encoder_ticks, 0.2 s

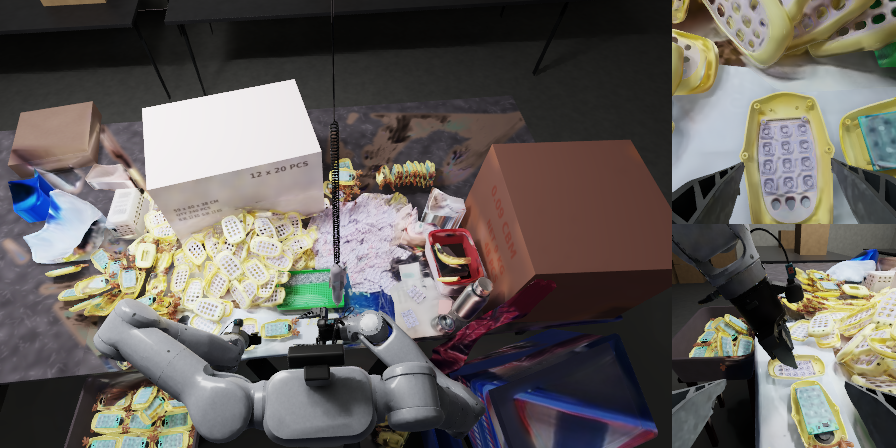R joints -95 -53 56 -116 13 14 43, 256 74 162, 12 93 -34, 99 -12 0, 82. L joints 162 36 -95 -126 -114 -24 35, 287 266 38, 48 -2 -88, -5 -100 0, 59. Camera -126 -27 1407, 53 -3 -85, -5 -100 0
969,1443,2686,728,2199,2204,2536,82,3894,2458,963,615,751,1779,2445,59

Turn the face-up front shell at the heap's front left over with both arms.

969,1443,2686,728,2199,2204,2536,83,3801,2478,1036,638,790,1864,2366,77
